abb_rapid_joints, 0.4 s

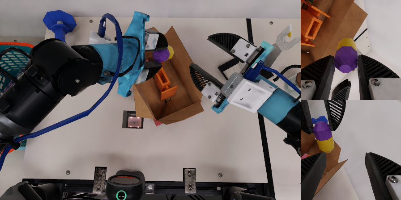R joints -10 65 -42 -90 -52 35, 332 -142 287, 70 69 -19, 62 -45 64, 58. L joints -42 93 -92 -9 48 -99, 339 -44 269, 47 -56 -69, 69 -26 68, 33. Camera 110 -32 700, 27 1 -96, 1 -100 -1
T_ROB_R: MoveAbsJ [-9.8,65.0,-42.0,-89.9,-52.3,34.9], vmax, fine, tool0;
T_ROB_R: g_MoveTo 57.9;
T_ROB_L: MoveAbsJ [-42.0,93.1,-92.2,-9.2,48.4,-98.6], vmax, fine, tool0;
T_ROB_L: g_MoveTo 32.9;

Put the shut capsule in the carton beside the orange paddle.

T_ROB_R: MoveAbsJ [-21.9,59.0,-40.5,-92.9,-55.3,47.5], vmax, fine, tool0;
T_ROB_R: g_MoveTo 59.1;
T_ROB_L: MoveAbsJ [-47.7,96.4,-95.1,-2.9,52.9,-95.7], vmax, fine, tool0;
T_ROB_L: g_MoveTo 0.0;
